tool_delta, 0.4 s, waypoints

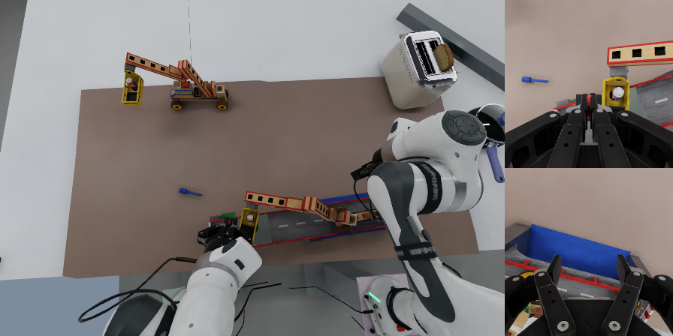R 353 696 155, 0 100 0, 91 0 42, 67. L -55 631 -4, 4 87 49, 99 3 -13, 6. Camera 934, 1 97 23, 100 -1 0

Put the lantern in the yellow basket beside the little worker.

R500500500500500500501 L487539493491500504494
